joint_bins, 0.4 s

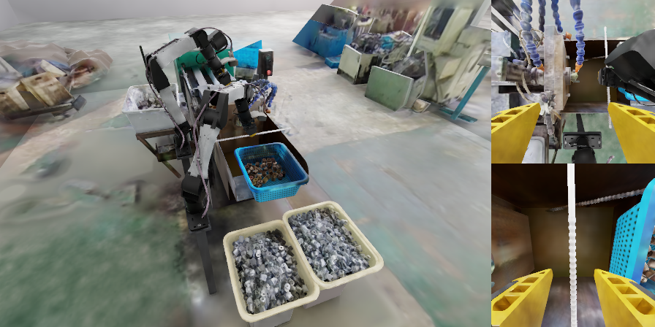R joints 49 132 121 -70 13 48, 346 115 844, 27 -3 -96, 0 -100 3, 55. L joints 13 76 97 -84 7 12, 271 273 1059, 47 -1 -88, 0 -100 1, 93. Camera 0 -864 1490, 24 73 -64, 95 -31 0

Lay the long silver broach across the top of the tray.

118 84 110 104 126 118 151 128 128 128 128 128 128 254
